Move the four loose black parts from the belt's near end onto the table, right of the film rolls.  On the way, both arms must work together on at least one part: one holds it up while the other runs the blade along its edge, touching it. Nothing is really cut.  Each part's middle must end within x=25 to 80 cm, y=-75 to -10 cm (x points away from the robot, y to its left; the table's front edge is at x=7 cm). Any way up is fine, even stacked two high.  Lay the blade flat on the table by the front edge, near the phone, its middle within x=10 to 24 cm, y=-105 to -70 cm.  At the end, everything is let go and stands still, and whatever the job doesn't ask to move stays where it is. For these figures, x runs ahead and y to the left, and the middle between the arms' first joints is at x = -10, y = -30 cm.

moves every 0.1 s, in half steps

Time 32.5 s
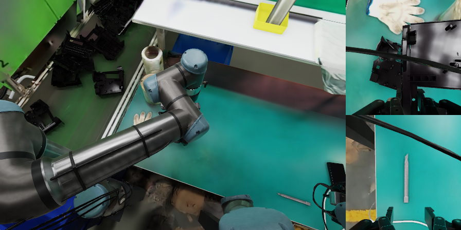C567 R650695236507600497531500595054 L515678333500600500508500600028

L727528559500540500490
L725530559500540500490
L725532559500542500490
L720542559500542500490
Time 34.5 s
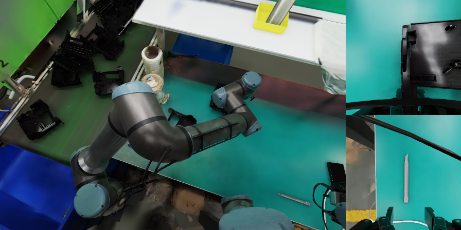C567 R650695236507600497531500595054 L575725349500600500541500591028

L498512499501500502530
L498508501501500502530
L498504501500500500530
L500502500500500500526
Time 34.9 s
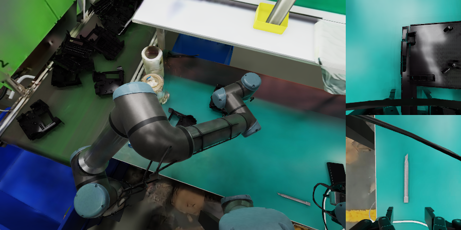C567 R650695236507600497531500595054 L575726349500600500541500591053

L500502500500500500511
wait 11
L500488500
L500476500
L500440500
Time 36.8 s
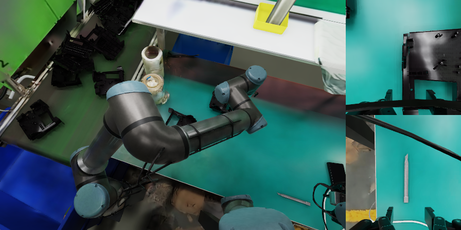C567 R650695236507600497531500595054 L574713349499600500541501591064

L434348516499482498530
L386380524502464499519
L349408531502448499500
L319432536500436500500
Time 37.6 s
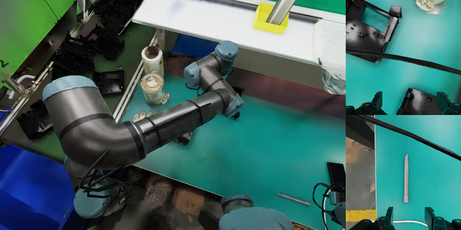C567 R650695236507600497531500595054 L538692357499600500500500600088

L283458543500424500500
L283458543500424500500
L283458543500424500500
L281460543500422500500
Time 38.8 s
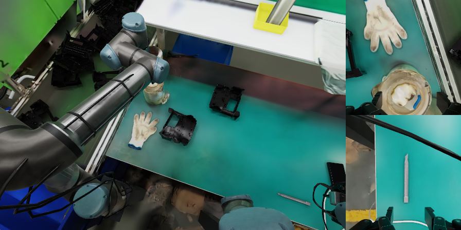C567 R650695236507600497531500595054 L460682377499600499418500557088

L304506605502422499500
L312520618502422499500
L319528628502422499500
L330550629502424499500
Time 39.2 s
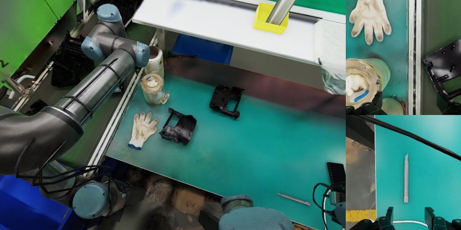C567 R650695236507600497531500595054 L440683388500600500405500531088

L338570628502424499500
L369590607500430500500
L396606586500436500500
L431598556500450500500
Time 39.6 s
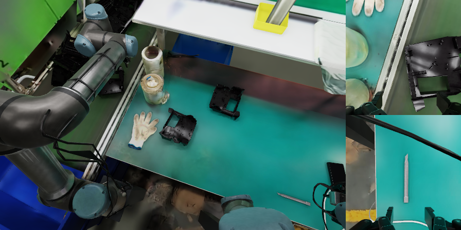C567 R650695236507600497531500595054 L421694404500600499400500498088

L457584536502462499500
L477556520502476499500
L488534510502486499500
L493520504500492500500
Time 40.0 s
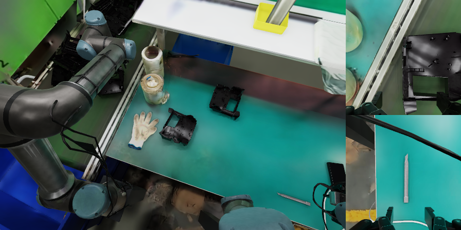C567 R650695236507600497531500595054 L417702407500600500401500486088

L497510503
L498504501
hold
hold
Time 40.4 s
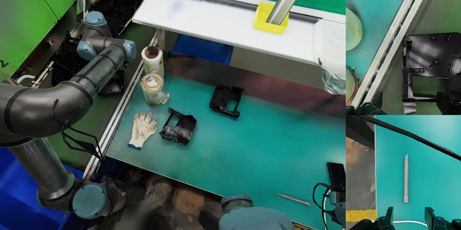C567 R650695236507600497531500595054 L417703407500600500401500485088

hold
L499512502500500500470
L499526504500500500470
L499558504500502500470
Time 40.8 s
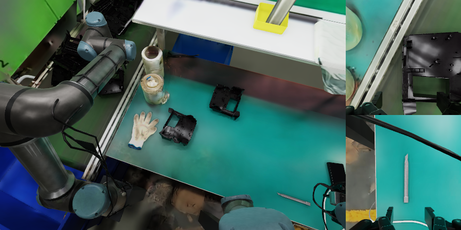C567 R650695236507600497531500595054 L417704407500600500401500484082

L499586504
L499596502500502500482
L499598502
L498584501
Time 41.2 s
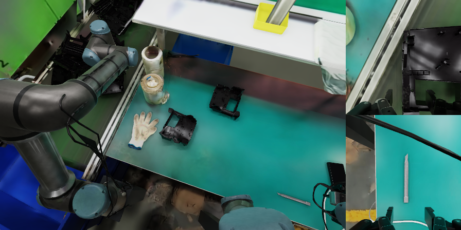C567 R650695236507600497531500595054 L417714408500600500401500485058

L498570501
L498548501
L500530500
L500518500502500499460
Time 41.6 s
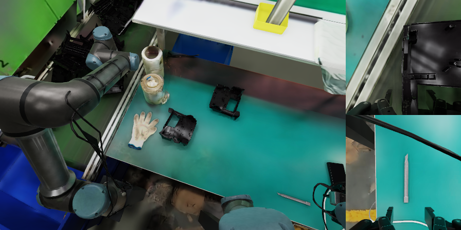C567 R650695236507600497531500595054 L417721408500600499401500485058

L500510500502500499460
L500504500500500500460
hold
L500502500500500500460
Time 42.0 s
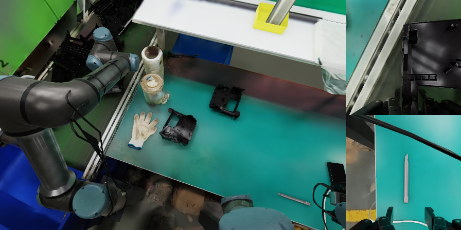C567 R650695236507600497531500595054 L417722407500600500401500485031

L500500500500500500468
L500500500500500500472
L500500500500500500472
L500500500500500500472
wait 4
L500492500
L500482500
L500456500
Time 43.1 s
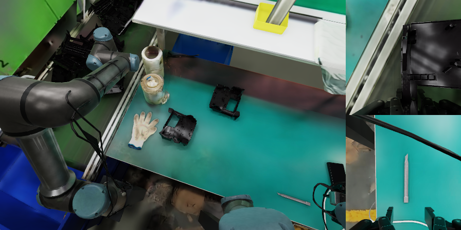C567 R650695236507600497531500595054 L417722407500600499401499485028

L501428502
L501392504
L501366504
L501360502
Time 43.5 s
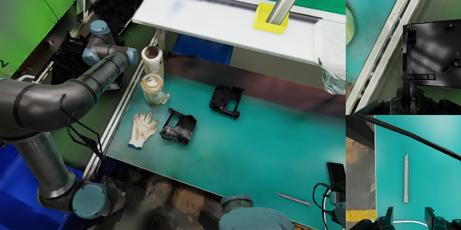C567 R650695236507600497531500595054 L417711407500600499401499485028

L501362502
L501388502
L501412502
L501440502
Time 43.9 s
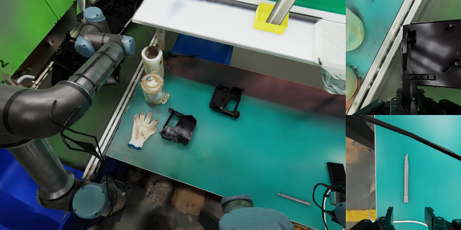C567 R650695236507600497531500595054 L417698407500600499401499485028

L501462502
L501476502
L501484502
L501490502
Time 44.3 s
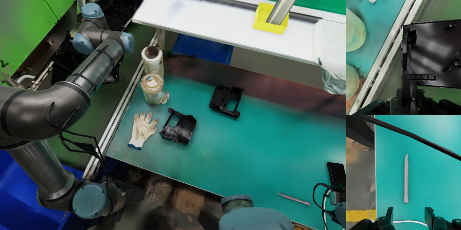C567 R650695236507600497531500595054 L417695407500600499401499485028

L500492500
L500496500
hold
hold
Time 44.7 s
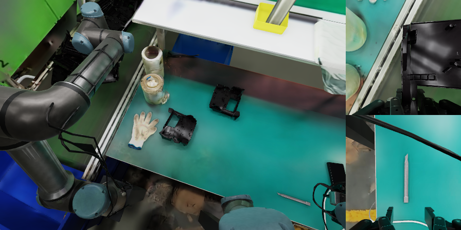C567 R650695236507600497531500595054 L417694407500600500401500485028

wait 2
L501500489500498500490
L503498476500496500490
L507496441500490500490
L513492411500486500490
L518488367500478500490
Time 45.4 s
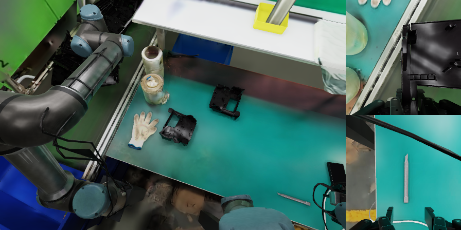C567 R650695236507600497531500595054 L418693402500600500402500482028

L522486332500472500490
L532484309500468500490
L539484292500466500490
L560484292500464500490
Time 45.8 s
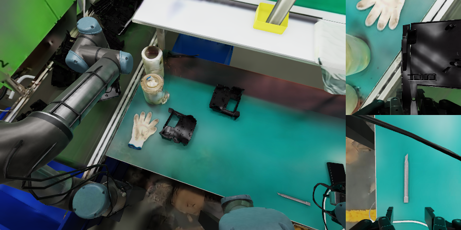C567 R650695236507600497531500595054 L421691383500600500404500471028

L577486293500464500490
L607488309500464500490
L630492323500464500490
L655494349500464500490
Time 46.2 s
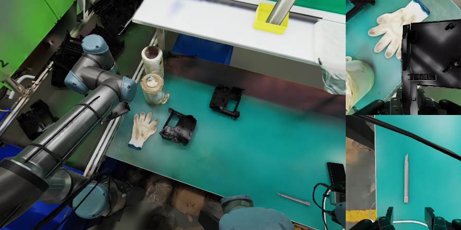C567 R650695236507600497531500595054 L434689357500600500411500455028

L673498368500464500490
L691500392500464500490
L702502407500464500490
L708504422498464501490
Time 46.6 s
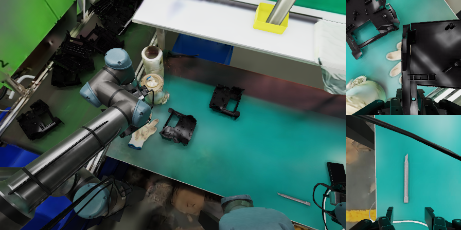C567 R650695236507600497531500595054 L453688344500600501417500444028

L714506433498464501490
L717508443498464501490
L722508452500464500490
L726510459500464500490
